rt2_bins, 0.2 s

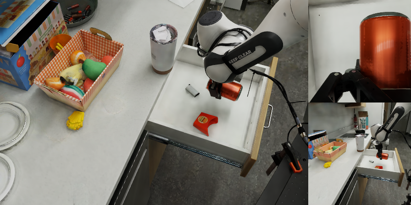R 498 -200 118, -23 -14 -96, -22 97 -8, 66. Camera 274 493 1041, 35 -44 -83, -79 -62 0

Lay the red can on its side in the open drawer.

0 122 112 118 134 141 137 63
